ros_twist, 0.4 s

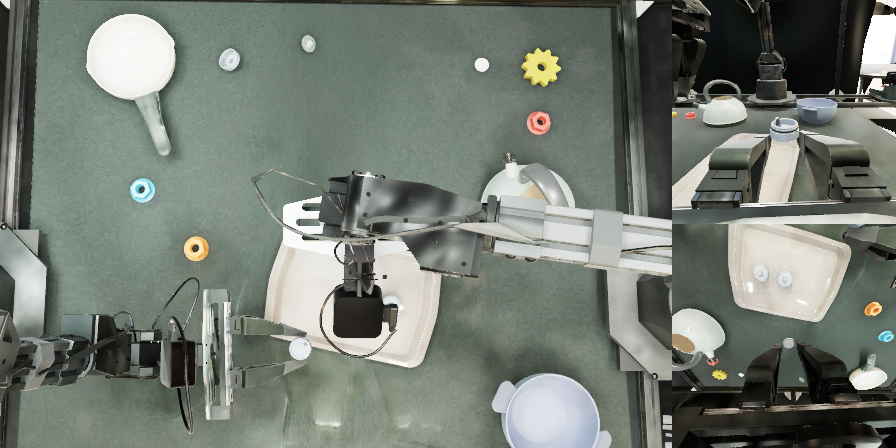R 86 -28 130, 1 -3 -100, 0 100 -3, 18. L -55 40 96, 1 -100 8, -100 -1 0, 24. Camera 7 17 856, 11 -3 -99, 0 -100 3

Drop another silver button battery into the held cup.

right_twist: {linear: {x: -0.101, y: 0.044, z: 0.034}, angular: {x: 0.00, y: 0.00, z: 0.00}}
right_gripper: {position: 0.000}
left_twist: {linear: {x: 0.000, y: 0.000, z: 0.000}, angular: {x: 0.00, y: 0.00, z: 0.00}}
left_gripper: {position: 0.015}
